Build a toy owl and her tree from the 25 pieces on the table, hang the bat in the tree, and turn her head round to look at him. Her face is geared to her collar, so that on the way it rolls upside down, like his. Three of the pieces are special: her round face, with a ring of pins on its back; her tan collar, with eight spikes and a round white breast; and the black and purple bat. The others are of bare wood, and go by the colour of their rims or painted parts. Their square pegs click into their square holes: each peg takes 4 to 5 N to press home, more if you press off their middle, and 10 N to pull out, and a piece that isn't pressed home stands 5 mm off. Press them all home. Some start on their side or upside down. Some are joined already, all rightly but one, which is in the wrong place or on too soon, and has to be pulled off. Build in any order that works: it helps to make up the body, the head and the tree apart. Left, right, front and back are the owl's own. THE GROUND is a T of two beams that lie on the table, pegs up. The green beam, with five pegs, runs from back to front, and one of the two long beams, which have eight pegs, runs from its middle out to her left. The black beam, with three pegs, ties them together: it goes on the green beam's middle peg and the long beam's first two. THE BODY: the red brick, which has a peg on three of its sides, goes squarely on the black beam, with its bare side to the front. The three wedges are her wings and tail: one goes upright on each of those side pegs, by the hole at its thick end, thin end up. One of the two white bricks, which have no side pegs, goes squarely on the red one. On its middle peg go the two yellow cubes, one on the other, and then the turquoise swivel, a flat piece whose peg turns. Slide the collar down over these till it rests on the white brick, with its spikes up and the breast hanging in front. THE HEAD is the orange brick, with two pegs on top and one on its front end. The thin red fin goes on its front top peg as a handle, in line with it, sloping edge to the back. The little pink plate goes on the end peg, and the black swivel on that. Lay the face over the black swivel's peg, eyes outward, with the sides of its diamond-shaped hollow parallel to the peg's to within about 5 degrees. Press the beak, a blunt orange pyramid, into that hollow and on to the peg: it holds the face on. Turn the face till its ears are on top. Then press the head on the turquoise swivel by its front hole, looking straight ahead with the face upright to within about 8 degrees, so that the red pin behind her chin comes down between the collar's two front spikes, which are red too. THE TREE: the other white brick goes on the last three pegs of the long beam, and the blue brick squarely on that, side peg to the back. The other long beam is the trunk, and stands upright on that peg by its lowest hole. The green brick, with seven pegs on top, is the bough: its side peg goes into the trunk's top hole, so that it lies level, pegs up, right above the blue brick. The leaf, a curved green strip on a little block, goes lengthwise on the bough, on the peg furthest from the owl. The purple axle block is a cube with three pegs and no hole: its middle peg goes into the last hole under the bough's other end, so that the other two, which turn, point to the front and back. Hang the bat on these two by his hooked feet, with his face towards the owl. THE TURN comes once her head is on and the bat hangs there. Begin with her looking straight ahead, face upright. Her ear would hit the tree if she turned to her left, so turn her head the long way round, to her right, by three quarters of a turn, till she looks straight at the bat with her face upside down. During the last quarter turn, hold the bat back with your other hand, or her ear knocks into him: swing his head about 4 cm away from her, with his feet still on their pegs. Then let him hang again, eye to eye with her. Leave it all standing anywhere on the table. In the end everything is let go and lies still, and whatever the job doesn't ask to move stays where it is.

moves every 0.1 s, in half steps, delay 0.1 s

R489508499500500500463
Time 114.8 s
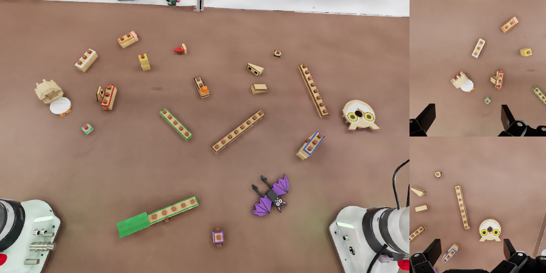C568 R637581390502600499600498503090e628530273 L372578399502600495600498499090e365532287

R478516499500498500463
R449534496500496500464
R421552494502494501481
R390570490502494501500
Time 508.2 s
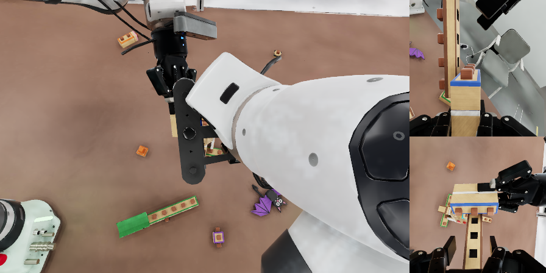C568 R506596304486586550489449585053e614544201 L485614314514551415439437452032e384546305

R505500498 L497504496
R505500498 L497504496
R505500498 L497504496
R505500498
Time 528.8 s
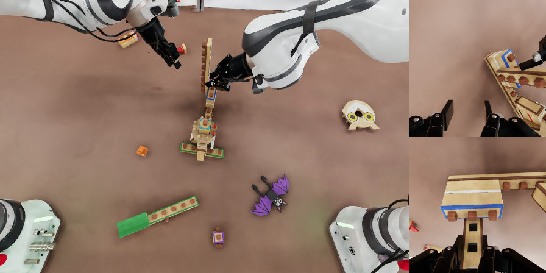C568 R505667374431571511483499401031e615552308 L475664388544587480562453437047e385553313

R530570479494498490490
R533574478494498490490
R533574478494498490490
R533580476492498489490
R536584475492498489490
R537588473492498489490
R540592472493498488490
R540594472493498488490
R540596470491498487490
R540596470491498487490
R540596470491498487490
R540596470491498487490
R540596470491498487490
R540596470491498487490
R540596470491498487490
R540596470491498487490
R540596470491498487490
R529566481494498490490
R517538488495500496490
R510520494499500497490
R502500501500500500490
R500500500500500500515
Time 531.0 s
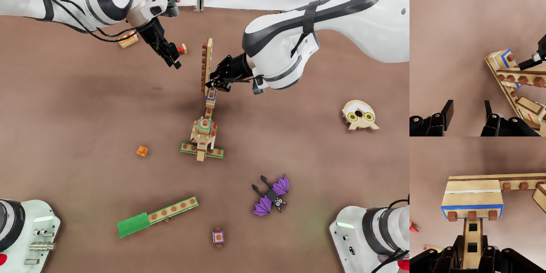C568 R505667374431571511483499401031e615552308 L475664388544587480562453437047e385553313

R500500500500500500515
R500500500500500500515
R500500500498500499509
hold
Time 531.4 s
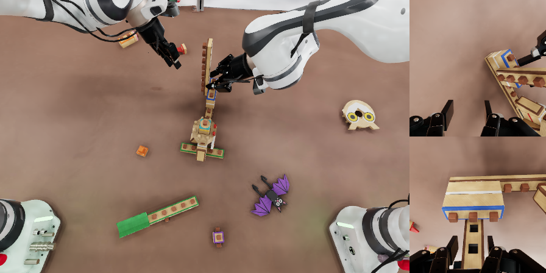C568 R505668374431571512483500401046e615552309 L475664388544587480562453437047e385553313

R498496499
R496494498
R496494498
R496494498
R496494498
R498494499
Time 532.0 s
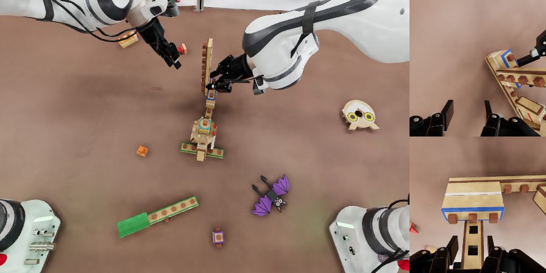C568 R505668374431571511483500401046e615552309 L475664388544587480562453437047e385553313

R503490499 L500490491499500502506
R510486498 L501482483501502503506
R521476497 L505456461501504507506
R532470493 L508432442502504510500
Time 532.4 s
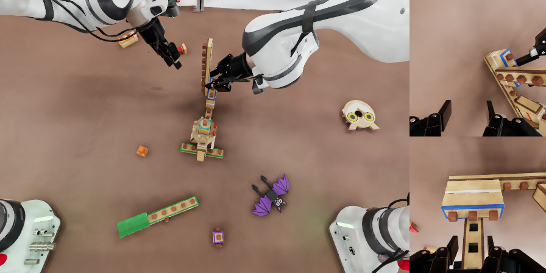C568 R505667374431571511483499401046e615551308 L475663388544587479562453436053e385553312

R545460488 L510412412504506515500
R560454482 L512398391507508519500
R563454479 L513412369509512522500
R560456475 L512428357510514525500
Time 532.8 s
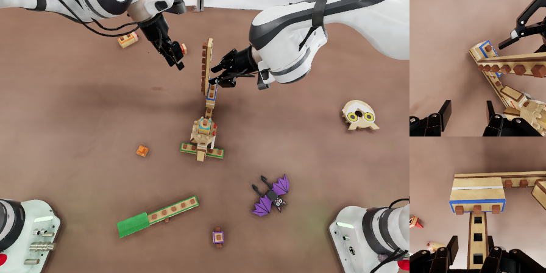C568 R508662375430571511484499401046e616548304 L479651377538590478561457433053e385546304

R548468474 L511458346511516529500
R536478475 L511480340510516531500
R524490476 L514496339510518531500
R518496480 L517500338510518531500
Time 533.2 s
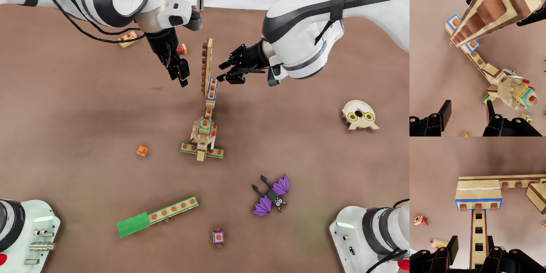C568 R514656374431571511484500401046e618542298 L482644354522595479559469426053e387538291

R512500484 L518500340508520530500
R511502485 L519498343508520530500
R510500487 L520496346508520530500
R510500487 L521494347506520529500
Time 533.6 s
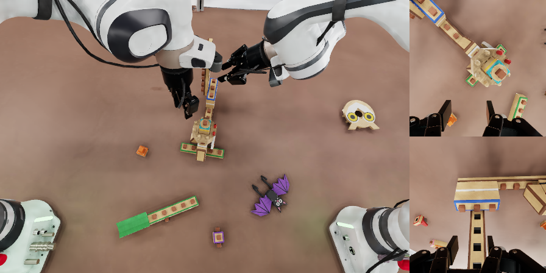C568 R515656374431572511484499401046e619542297 L486645329504598480555481418053e390535282

R509500491 L523494347505520531500
R507500494 L527494349503520530500
R504498497 L531508360502520528500
L537524369500518524500
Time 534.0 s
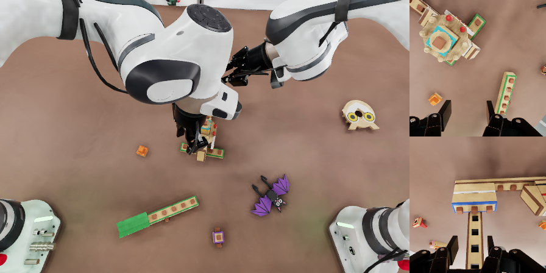C568 R516656372431572511483498401046e619541296 L487645304485597483547493412053e394535277

L542564387497516521500
L542596401496512518500
L541626413495508515500
L540646419493506514500
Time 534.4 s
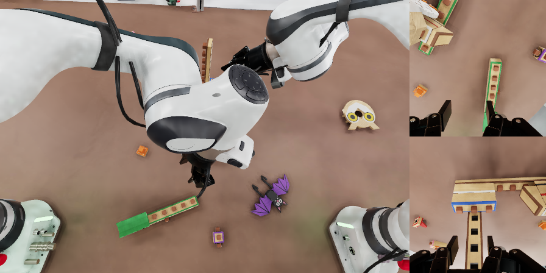C568 R516656372431572511483499401046e619541296 L489651286472595488539500408053e400538277

L541646431493506510500
L540640439495504506500
L536616457496502503500
L530592470
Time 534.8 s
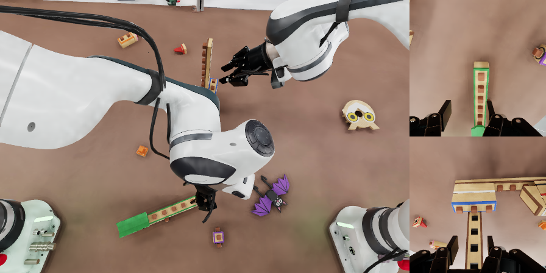C568 R516656372431572511483499401046e619541296 L491671275465593487536500407053e411546282

L525562485
L522540495
L522526501
L522518501
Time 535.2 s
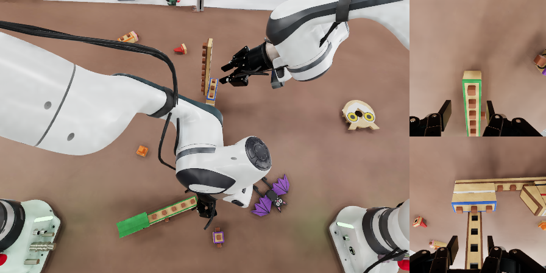C568 R516656372431572511483499401046e619541296 L492680272464592486535500406053e416551284

L521516499
L521516499
L521516499
L521516499
L521516499
L517514497
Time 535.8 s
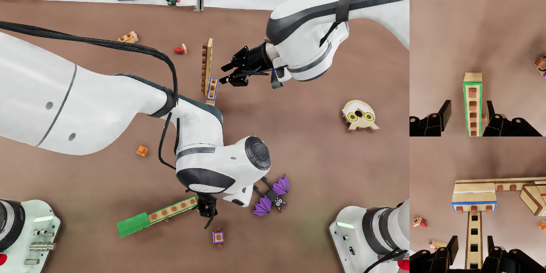C568 R516656372431572511483499401046e619541296 L492681273465593486536500407053e416551284

L512512497
L508506497
hold
hold
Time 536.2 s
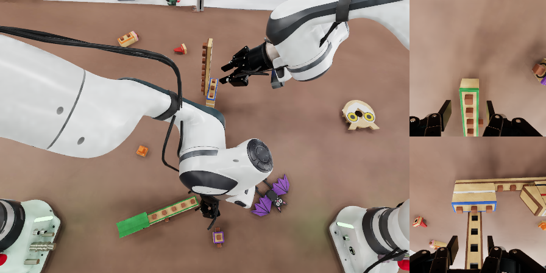C568 R516656372431572511483499401046e619541296 L494683272465593486536500407053e418553284

L498496504
L496496503
L495498502
L496498500
L496498500
L496498500
L496498500
L496498500
L496498500
L496498500
L496498500
L496498500
L496498500
L496498500
L496498500
L490510498
L486524498499500502500
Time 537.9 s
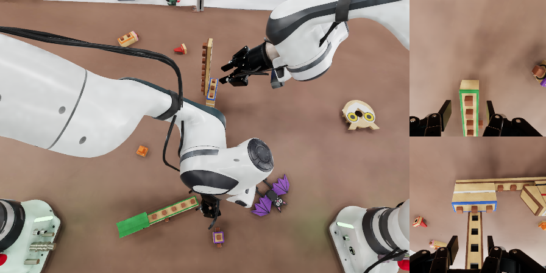C568 R516656372431572511483499401046e619541296 L494683272466593486536500407053e418553284

L483536494
L486546493
L490552493
L493554492
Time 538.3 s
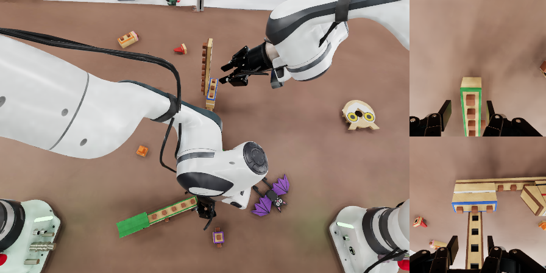C568 R516656372431572511483499401046e619541296 L491686272464592487535500406053e418553284

L497550492
L502544492
L505534494
L509526495
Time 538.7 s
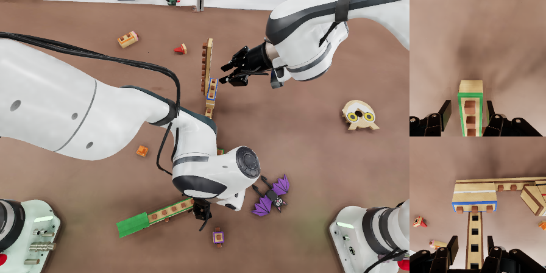C568 R516656372431572511483499401046e619541296 L488691271464592486535500406053e419554285

L511520496
L512518497
L512516497
L512516497
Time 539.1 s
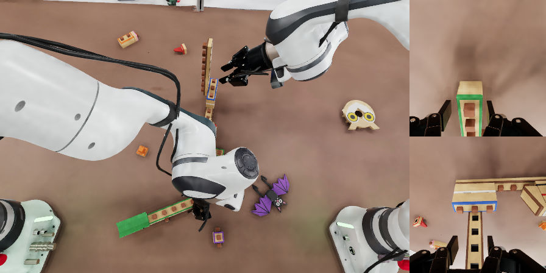C568 R516656372431572511483499401046e619541296 L488692271464592486535500406053e419555285

L510514498
L508512497
L505506498
L505502498
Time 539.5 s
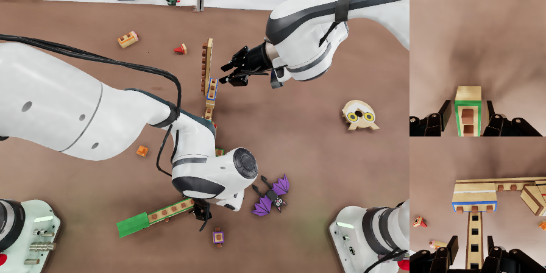C568 R516656372431572511483499401046e619541296 L489694271465593486536499407053e420556286

L506498501
L505496503
L504496502500500500460
L501498503500500500460
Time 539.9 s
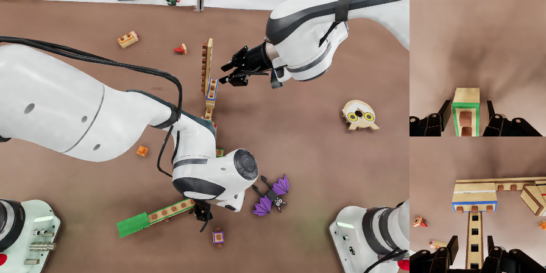C568 R516656372431572511483499401046e619541296 L490694271465593486536499407052e420556286

L497498501499500502460
L497500501499500502466
L497500501499500502467
L497500501499500502467
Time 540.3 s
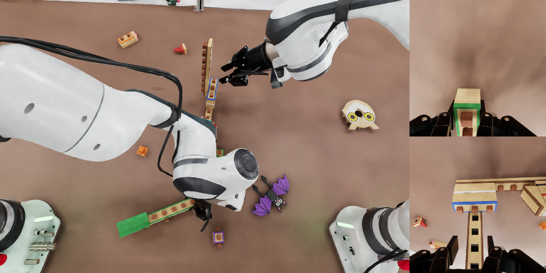C568 R516656372431572511483499401046e619541296 L490694271465593486536499407032e420556286

L497500501499500502467
hold
hold
hold
hold
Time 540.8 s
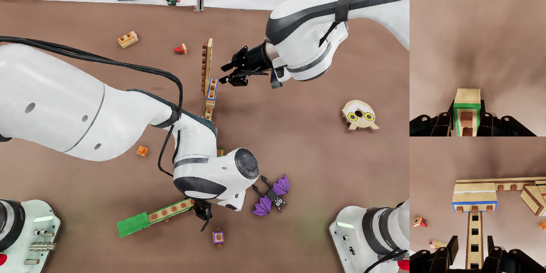C568 R516656372431572511483499401046e619541296 L490694271465593486536500407032e420556286

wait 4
L498496499
L498492499
L498480499
L499470497
L504454495501502498490
L507438490
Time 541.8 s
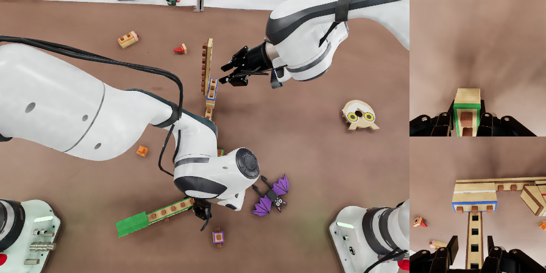C568 R516656372431572511483499401046e619541296 L489694271464592486536500407032e420556286

L520426472499508497490
L530418455499514497490
L549416428499522497490
L567420405500530496490
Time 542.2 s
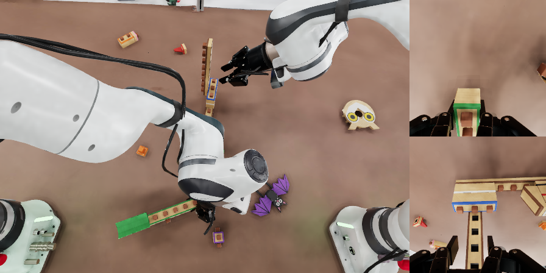C568 R516656372431572511483499401046e619541296 L493687268463592488533500406032e420555284

L579430393500534496490
L587440391499538497490
L579464407498534499490
L573488424496530500490
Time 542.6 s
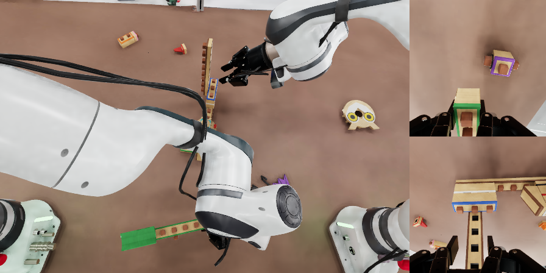C568 R516656372431572511483499401046e619541296 L502677253463593495519502402033e424556276

L553514452494520499490
L537528473494514499490
L522528491494508499490
L514520498496506500490
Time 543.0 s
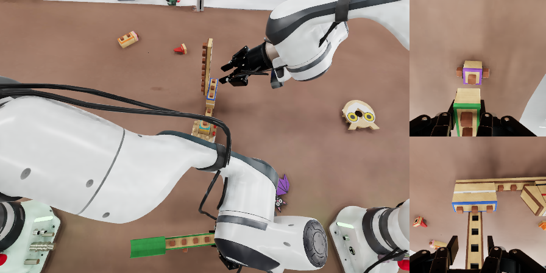C568 R516656372431572511483499401046e619541296 L509678245462592497510501401033e430562272

L513506500496506498490
L513498500497506496490
L512492499499506497490
L510490498499506497490
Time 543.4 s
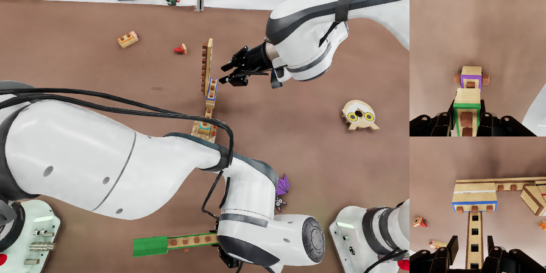C568 R516656372431572511483499401046e619541296 L509682245461592496510500401033e432565273

L510490498499506497490
L508490497499506497490
L505492498
L504494497
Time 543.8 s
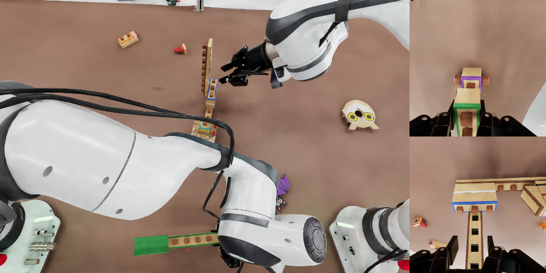C568 R516656372431572511483499401046e619541296 L510681245462592497509500400033e432565273

L501494498
L498496499
L497496501
hold
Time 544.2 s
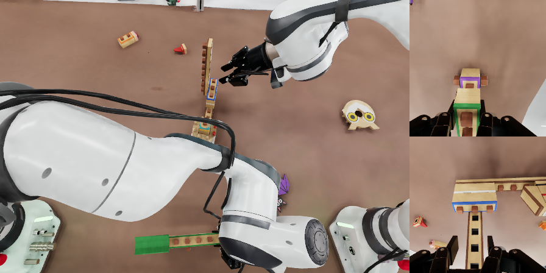C568 R516656372431572511483499401046e619541296 L511681245462593497507500400033e432565273

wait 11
L498506499
L499510497499500497490
L499514497
L499518497
L501518498
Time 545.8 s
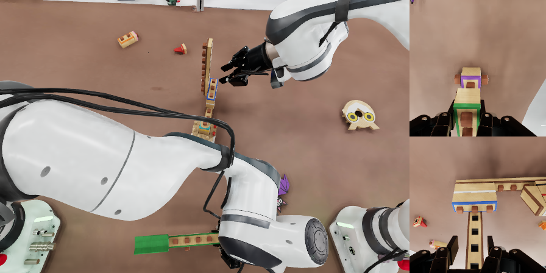C568 R516656372431572511483499401046e619541296 L510681245462592497507500400033e432565273

L504516497
L505514498
L506512496
L506512496
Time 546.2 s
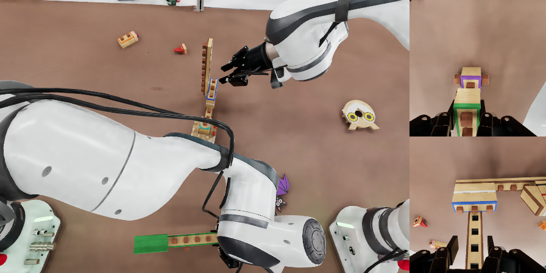C568 R516656372431572511483499401046e619541296 L510681245462592497507500400033e432565273

L506512496
L504510497
L503508499
L502506501
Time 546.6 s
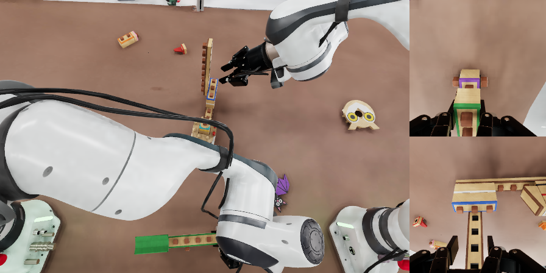C568 R516656372431572511483499401046e619541296 L510682245463593497507499400033e432565273

hold
hold
hold
hold
hold
L503502499
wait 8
L504500500
L504498500
hold
hold
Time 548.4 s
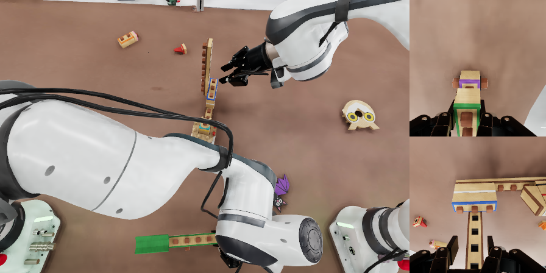C568 R516656372431572511483499401046e619541296 L510683245463593496507499400033e432565273

L501502498
hold
L498504499
L500504500
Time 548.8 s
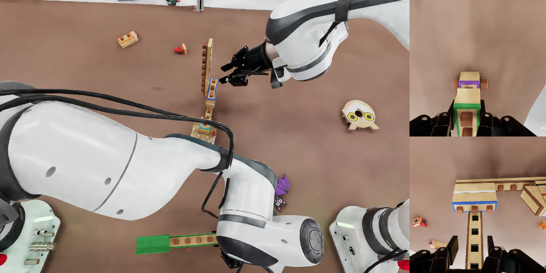C568 R516656372431572511483499401046e619541296 L511683245464593496507499400033e432565273

L499506502
L499506502
L499508502
L499510502
L499512502
L497516501
L497516501
L497514501
L497514501
L497514501
L497516501
L497514501
L497514501
L497516501
L496510503
L493504506
L490506506
L489506508
L489506508
L489506508
L491506509
L493508510502502501490
L495508511
L499508511501502498490
L501508507501498498490
L503508504
L502508501
L503510499499498497490
L500510496
L498510495498502499490
L496512494
L492512494
L491512496499498502490
L489514499
L491514500
L492514503
L493514501
L495514502500500500490
L495514502
L495514502
L495514502
L495514502
L495514502
L495514502
L495514502
L495514502
L497504501
L500496500
L500488500
L500480500
L497474501
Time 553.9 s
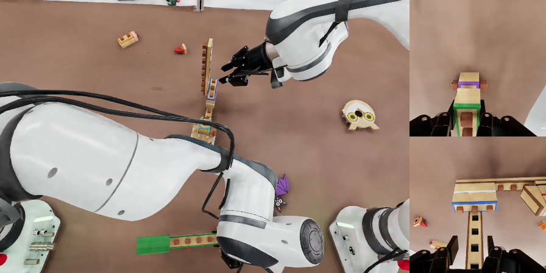C568 R516656372431572511483499401046e619541296 L511683245464593497507499400033e432565273

L492470503
L488474501
L486476502
L485480499
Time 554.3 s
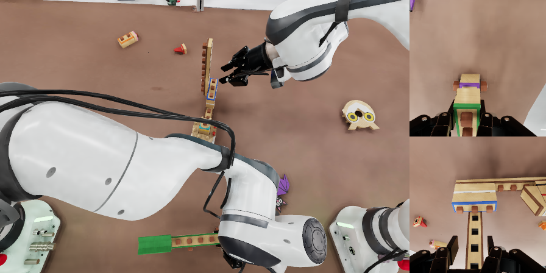C568 R516656372431572511483499401046e619541296 L512682245464593496508499400033e432565273

L485484499
L485488499
L485494499
L485498499
L485504499
L485506499
L485506499
L485504499
L487502500
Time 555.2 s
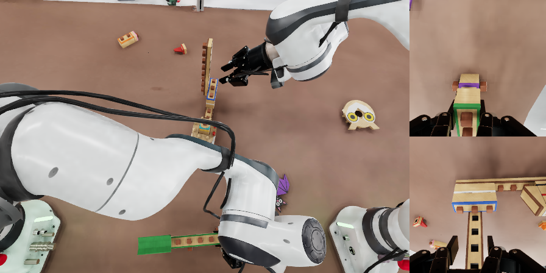C568 R516656372431572511483499401046e619541296 L512683245464593496508499400033e433566273

L488500501
L488498501
L490498502
L490498502
L490498502
L490498502
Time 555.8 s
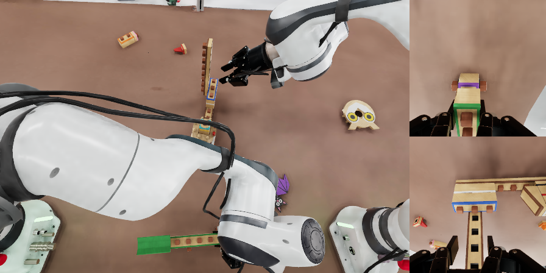C568 R516656372431572511483499401046e619541296 L511683245464593496508499400033e433566273

L492498503
L496498503
L501498503
L504498502
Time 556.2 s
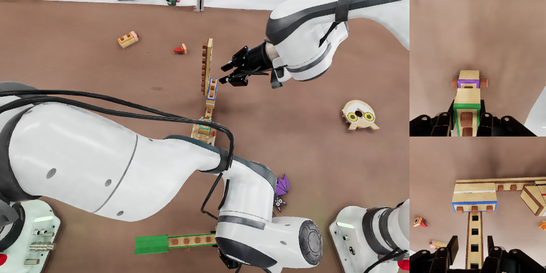C568 R516656372431572511483499401046e619541296 L510683245463593497507500400033e432565273

L504498502
L504498500
L504498500
L503498499
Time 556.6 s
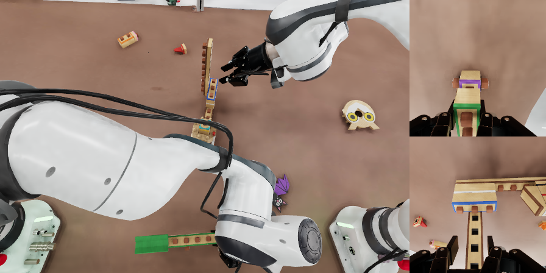C568 R516656372431572511483499401046e619541296 L510684245463593497507499400033e432565273

L504498497
L501498498
L501498498
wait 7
L502500496
L502502496
L502504496
L502506496
L502508496
L502510496
L502512496
L501514498
L501516498
L501516498
L501516498
L502516496
L501516498
L501516498
L501514498
L503512499
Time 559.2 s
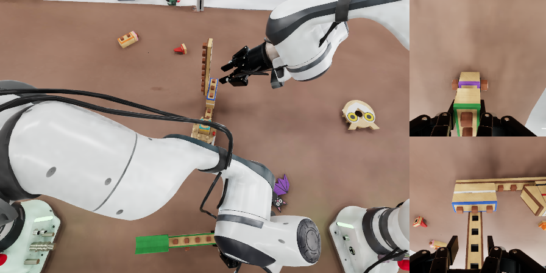C568 R516656372431572511483499401046e619541296 L510684245464593496507499400033e432565273

L504506500
L504502500
L504502500
L504502500
L504502502
L504502502
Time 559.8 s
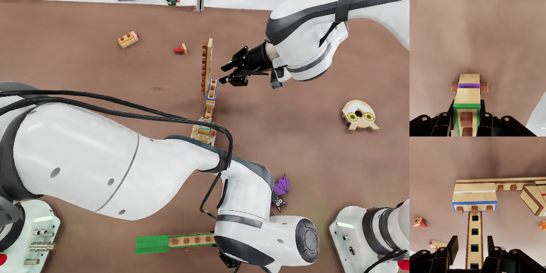C568 R516656372431572511483499401046e619541296 L510685245463593496507499400033e432565273

hold
hold
hold
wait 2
L498506499
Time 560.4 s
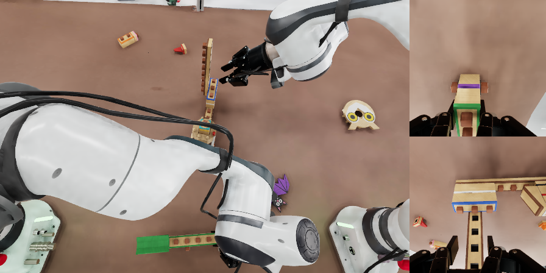C568 R516656372431572511483499401046e619541296 L510686245464593496508499400033e433566273

L495510497
L494514499
L494518499
L492522498
